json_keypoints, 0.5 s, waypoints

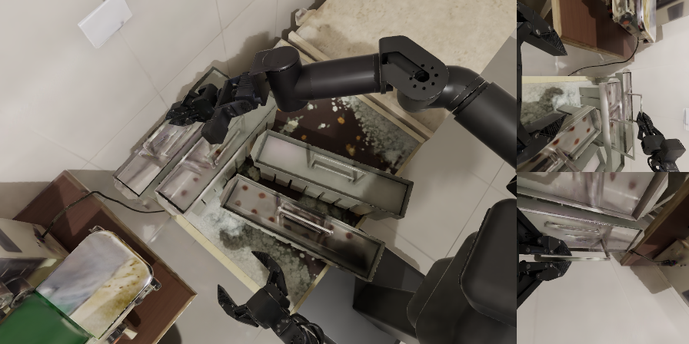R 748 39 255, 66 51 -54, 63 -1 77, 8. L 382 232 230, 82 -11 -56, -13 -99 0, 103. Camera 341 192 1065, 16 -21 -96, -79 -62 0
{"right": {"points": [668.6, -22.8, 319.7, 739.5, 39.0, 243.9, 757.3, 38.9, 265.6]}, "left": {"points": [284.0, 244.7, 297.9, 374.4, 171.0, 230.2, 390.5, 293.0, 230.8]}}

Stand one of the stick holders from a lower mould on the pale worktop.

{"right": {"points": [669.0, -22.5, 386.9, 742.9, 39.4, 314.8, 755.5, 39.2, 330.3]}}
